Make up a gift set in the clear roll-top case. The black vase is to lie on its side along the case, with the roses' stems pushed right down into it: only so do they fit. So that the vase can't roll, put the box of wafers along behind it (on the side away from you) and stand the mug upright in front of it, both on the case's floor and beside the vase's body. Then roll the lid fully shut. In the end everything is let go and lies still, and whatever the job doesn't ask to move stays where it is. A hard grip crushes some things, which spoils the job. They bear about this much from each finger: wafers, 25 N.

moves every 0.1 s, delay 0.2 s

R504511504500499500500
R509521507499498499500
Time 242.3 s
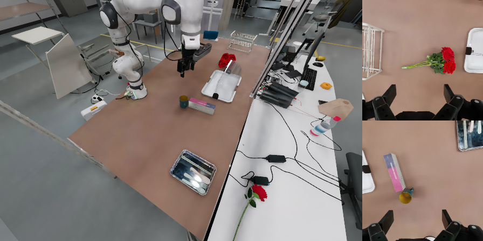C554 R507611414496600502437499422088e412555480 L654603644503600500459501409088e554555706

R518540515499492498500
R525555521498486497500
R530569528498483497500
R533577531499482498500
R535581532499486499500
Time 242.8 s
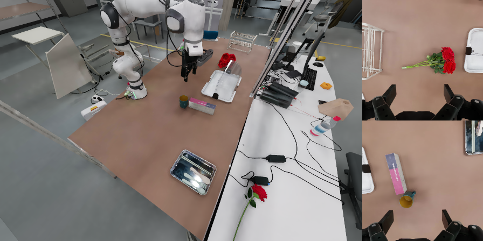C554 R513623418498600501443500418088e413555480 L654603644503600500459501409088e554555706

R536581530499490499500
R538580528499494499500
R538578527499497500500
R538577525
R539576524
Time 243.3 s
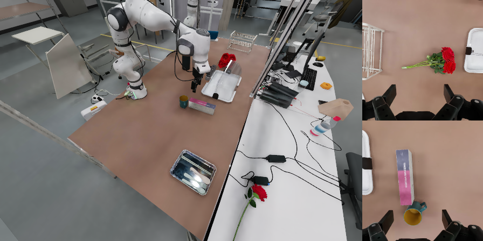C554 R527654430500600501456501410088e421558478 L654603644503600500459501409088e554555706

R535569520
R531562517
R523546510
R518534504
R513516500
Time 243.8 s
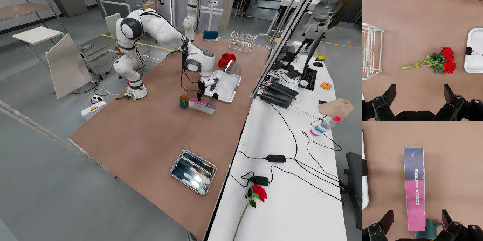C554 R539683440499600502457501410088e435566474 L654603644503600500459501409088e554555706

R509504497
R507497497
R506495497
R505495498
R504496498
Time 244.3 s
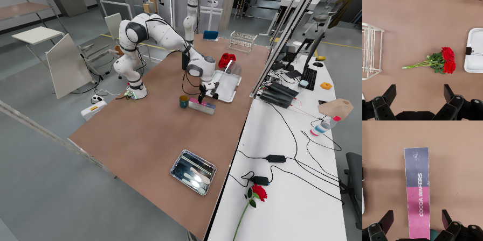C554 R541691441499600502457501410088e440570472 L654603644503600500459501409088e554555706

R503497499
R502498500
hold
hold
hold
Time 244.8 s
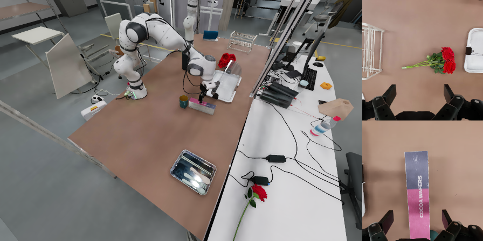C554 R542690441500600500456500410088e440570472 L654603644503600500459501409088e554555706

hold
R500510500
R501520500
R501533500
R502542500500499500500
R501541499
R501536499
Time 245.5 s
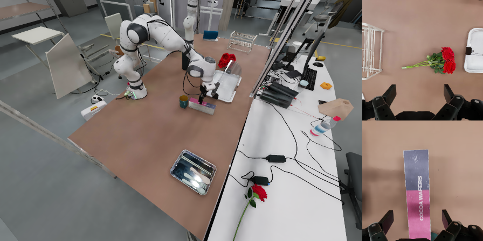C554 R543694441499600500456500410088e442571472 L654603644503600500459501409088e554555706

R501526499
R501518498
R501510498499500499460
R501504497499500499460
R501502498499500499460
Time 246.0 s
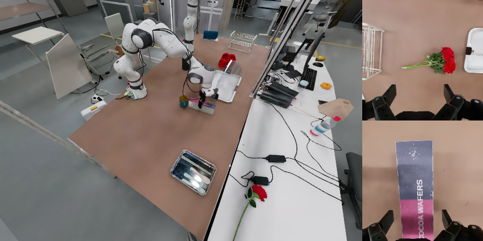C554 R543706441499600501457500410088e447576469 L654603644503600500459501409088e554555706

R500501498499500499473
R500501498499500499489
R500501498
R500501498
R500501498
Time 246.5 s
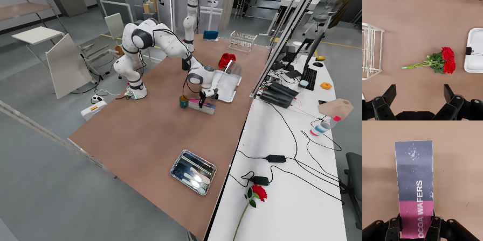C554 R543706441499600500457500410046e447576469 L654603644503600500459501409088e554555706

R500501498
R500501498
R500501498
R500501498
R500501498
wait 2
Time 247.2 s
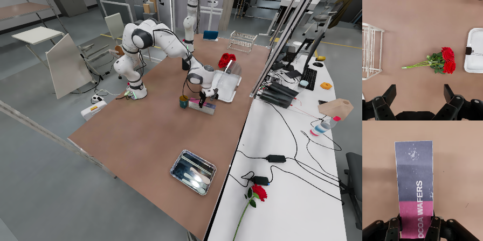C554 R543707441499600500457499410046e447576469 L654603644503600500459501409088e554555706

R500489499
R501478500
R504457501
R506436502
R502421506501494501500
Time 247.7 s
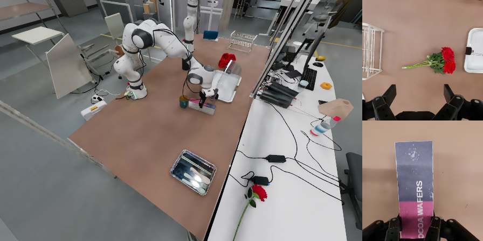C554 R544706440500600499457499410046e446576470 L654603644503600500459501409088e554555706

R497414511501487501500
R489415519502475501500
R482420525502466501500
R477433536503461501500
R472445545503459501500
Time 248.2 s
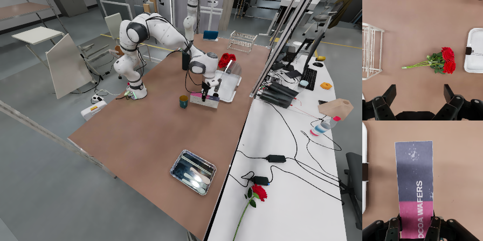C554 R545683441500600497470497405046e440569474 L654603644503600500459501409088e554555706

R468460558503458501500
R465469567503458502500
R468476573503457502500
R472479575503457502500
R487483576502460501500
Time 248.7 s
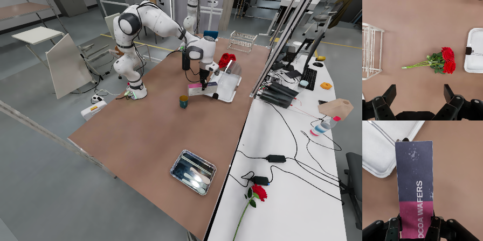C554 R540669457501600497521497402046e429561480 L654603644503600500459501409088e554555706

R502486576502464501500
R520491578502466501500
R534496577502467501500
R547502572502468501500
R555509568502468502500
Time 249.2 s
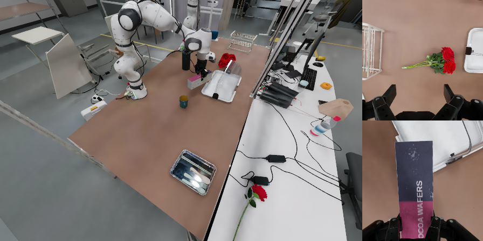C554 R539667485501600498563498422046e427559487 L654603644503600500459501409088e554555706

R560519560502475503500
R563527554502482503500
R562535546502487503500
R560540540502490502500
R550541528502493502500
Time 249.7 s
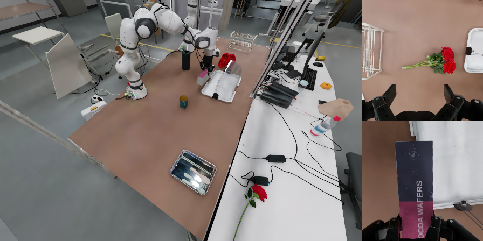C554 R557675510502600498584497446046e444570488 L654603644503600500459501409088e554555706

R540541519502496502500
R528531510
R520521504
R514505502
R510493501
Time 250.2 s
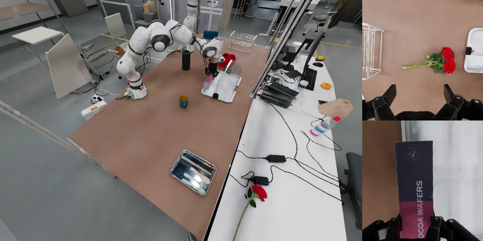C554 R571695519500600499588500452046e461587491 L654603644503600500459501409088e554555706

R508485501
R506483501
R505484501
R502488500
R499492500
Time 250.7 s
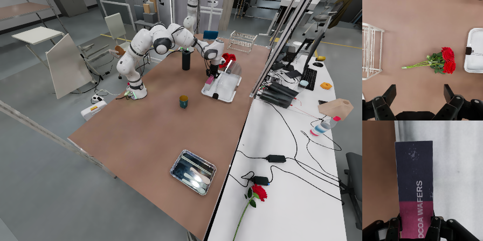C554 R574697520501600500587499451046e464591491 L654603644503600500459501409088e554555706

R497496501
R497498501
R497500501
R498500500
hold
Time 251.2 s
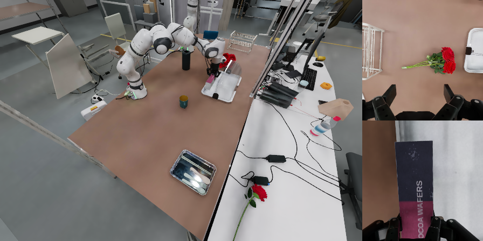C554 R575695520501600499588499452046e464591491 L654603644503600500459501409088e554555706

hold
hold
hold
hold
R498500501
R498501501
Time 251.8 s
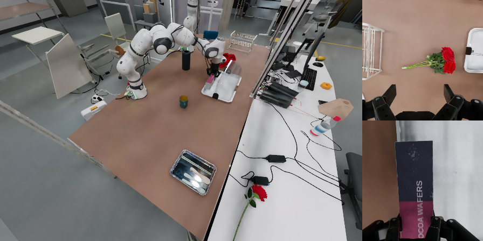C554 R575695519500600500588500453046e464591491 L654603644503600500459501409088e554555706

R498501501
hold
hold
hold
hold
hold
